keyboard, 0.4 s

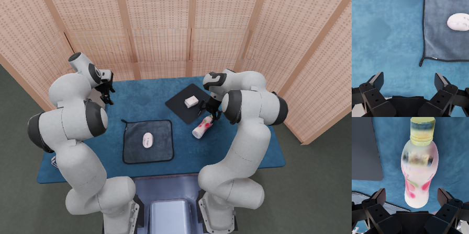R 182 1092 670, -37 83 -42, 75 0 -66, 85. L -373 964 738, 28 96 2, 7 0 -100, 85. Camera 1176, 0 85 53, 100 0 0

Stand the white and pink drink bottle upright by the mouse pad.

R> a1 r1 w2 x1 L> x1
